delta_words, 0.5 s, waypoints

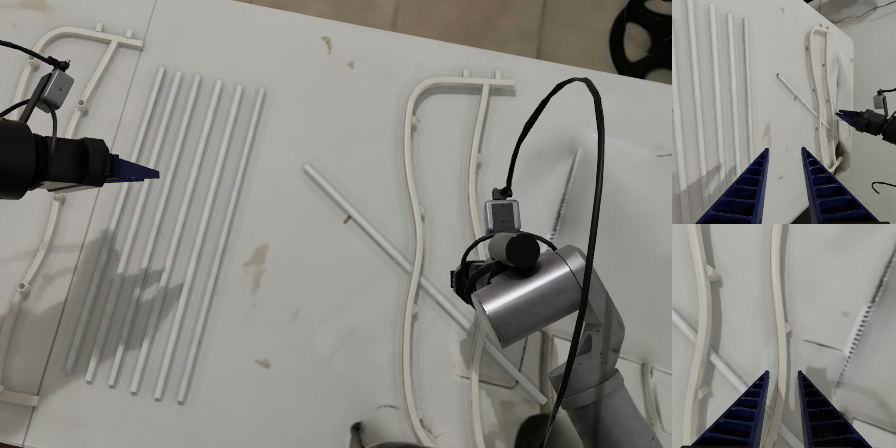R 212 1111 247, -1 94 34, 100 0 3, 31. L -238 962 345, 72 67 19, 69 -71 -15, 34. Camera 1162, 0 96 28, 100 0 0

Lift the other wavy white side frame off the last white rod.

R down 30 away 11 tipaway 0 close 1 L right 0 open 1
